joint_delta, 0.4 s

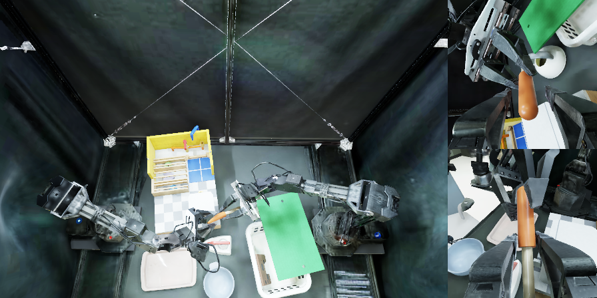R joints -22 -1 27 95 48 -113, 7 14 266, -48 84 -25, 87 50 1, 20. L joints -23 -12 26 65 50 -26, -14 46 284, 42 -78 -47, -63 11 -76, 40. Camera -218 11 1244, 44 0 -90, 2 -100 0

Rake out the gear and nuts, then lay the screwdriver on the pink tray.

R500500500500500500480 L505501500500498500495
